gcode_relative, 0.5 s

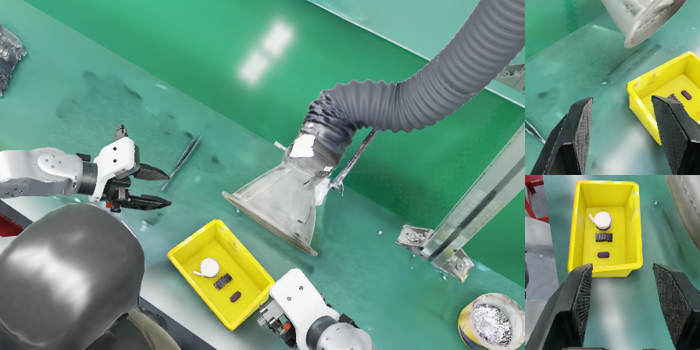R 188 -121 150, 20 74 -64, 97 -26 0, 42. L 236 116 151, 54 -67 -51, -74 -66 9, 42. Camera 14 -213 964, 36 24 -90, 55 -83 0

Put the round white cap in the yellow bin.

T1 G91 G1 X0.0 Y0.0 Z0.0 A0.1 B0.0 C0.4 S42.2
T2 G91 G1 X0.0 Y0.0 Z0.0 A0.0 B0.0 C0.0 S42.1
